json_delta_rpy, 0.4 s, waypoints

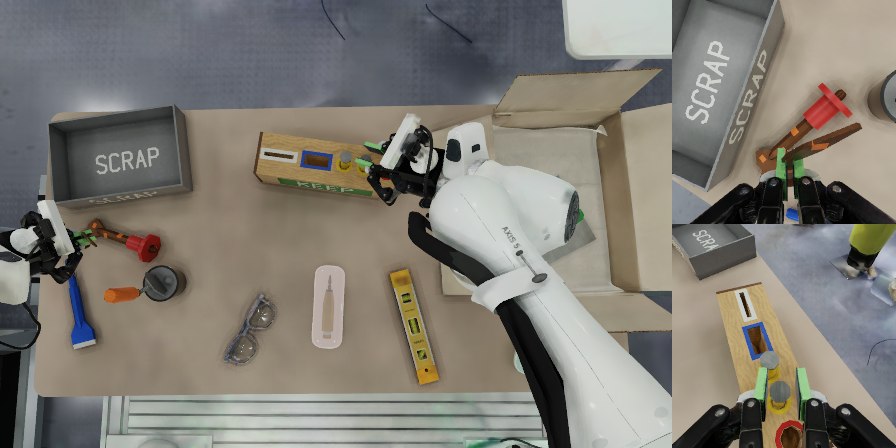R 651 -45 160, 39 73 -56, 88 -47 0, 28. L 506 470 115, 30 -29 -91, -85 -52 -12, 8. Camera 445 -2 904, 11 1 -99, 1 -100 -1

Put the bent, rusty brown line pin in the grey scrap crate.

{"right": {"position": {"x": -0.9, "y": 0.8, "z": 0.5}, "rotation": {"roll": 0.1, "pitch": -0.1, "yaw": 0.2}}, "left": {"position": {"x": 54.7, "y": 16.6, "z": 9.2}, "rotation": {"roll": 18.7, "pitch": 10.2, "yaw": -4.3}, "grip": 0.00}}
